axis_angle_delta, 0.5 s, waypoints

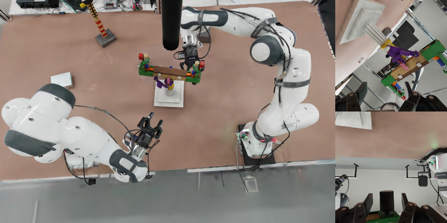R 292 -162 226, -95 -8 -29, 10 -99 -4, 54. L 84 55 213, 85 -52 -1, 38 60 70, 68. Camera -177 11 1164, 29 -1 -96, -6 -100 0

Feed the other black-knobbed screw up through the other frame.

right position: 5.7 -0.5 1.9; rotation: 0.18 0.73 -0.66 2.8; gripper: 5.4
left position: 7.6 14.9 -8.1; rotation: 0.15 0.53 0.84 36.4; gripper: 6.8
